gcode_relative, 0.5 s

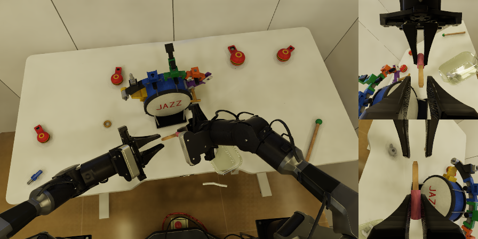R 262 -43 217, 35 59 -73, 78 25 58, 12. L 238 28 223, 44 -88 -18, -76 -26 -59, 22. Camera -7 -15 868, 43 -3 -90, -7 -100 -1

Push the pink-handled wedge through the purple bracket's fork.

T1 G91 G1 X0.0 Y0.0 Z0.0 A0.0 B0.0 C0.0 S0.0
T2 G91 G1 X-2.2 Y5.0 Z1.2 A0.0 B0.0 C0.0 S22.6
